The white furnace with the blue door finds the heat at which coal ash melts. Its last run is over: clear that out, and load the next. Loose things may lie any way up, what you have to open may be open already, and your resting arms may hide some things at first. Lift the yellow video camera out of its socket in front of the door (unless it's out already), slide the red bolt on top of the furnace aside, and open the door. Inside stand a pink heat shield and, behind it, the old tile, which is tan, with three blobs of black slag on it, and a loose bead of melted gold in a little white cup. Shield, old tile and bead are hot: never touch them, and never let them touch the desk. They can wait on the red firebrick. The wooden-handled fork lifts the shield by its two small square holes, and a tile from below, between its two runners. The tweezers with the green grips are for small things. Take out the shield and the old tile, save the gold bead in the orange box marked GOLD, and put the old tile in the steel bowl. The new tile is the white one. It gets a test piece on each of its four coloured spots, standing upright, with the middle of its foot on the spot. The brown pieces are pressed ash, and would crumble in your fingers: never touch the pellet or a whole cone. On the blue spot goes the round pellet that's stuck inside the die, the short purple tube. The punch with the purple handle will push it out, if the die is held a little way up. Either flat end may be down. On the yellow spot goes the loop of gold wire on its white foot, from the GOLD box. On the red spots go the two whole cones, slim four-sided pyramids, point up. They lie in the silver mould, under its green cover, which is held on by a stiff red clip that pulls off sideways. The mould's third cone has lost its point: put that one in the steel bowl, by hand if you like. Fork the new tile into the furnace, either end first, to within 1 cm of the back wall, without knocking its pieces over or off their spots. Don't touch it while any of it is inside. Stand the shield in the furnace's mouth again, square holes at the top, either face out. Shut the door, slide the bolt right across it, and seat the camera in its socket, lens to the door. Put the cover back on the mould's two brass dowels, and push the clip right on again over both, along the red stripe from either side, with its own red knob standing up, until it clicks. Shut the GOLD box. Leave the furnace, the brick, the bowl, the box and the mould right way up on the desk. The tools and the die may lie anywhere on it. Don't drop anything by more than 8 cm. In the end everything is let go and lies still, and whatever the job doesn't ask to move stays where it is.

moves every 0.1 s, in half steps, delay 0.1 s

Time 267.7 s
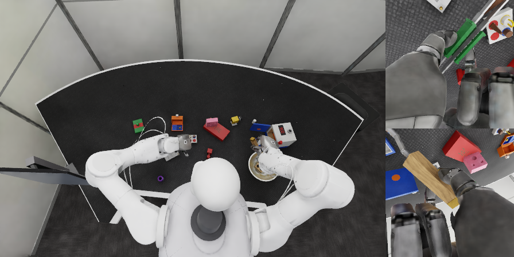C567 R586770338478595522432501427018e597658268 L483797341484595525589503545019e407708289

hold
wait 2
L506500500498500498500e502502502
L522502494495500492500e504510504
L545504485493502482500e507520508
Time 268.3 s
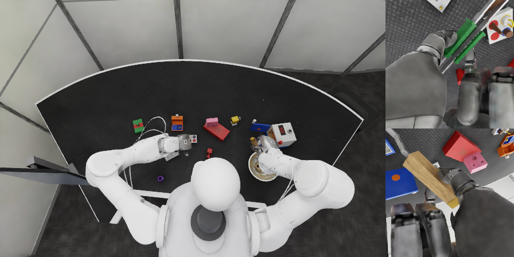C567 R586770338478595522432501427018e597658268 L484797341485596524589503545019e408709289

L567504479488500475500e509532509
L584500474486498469500e513544511
L598496469483498461500e515552509
L606488468481496453500e516560505
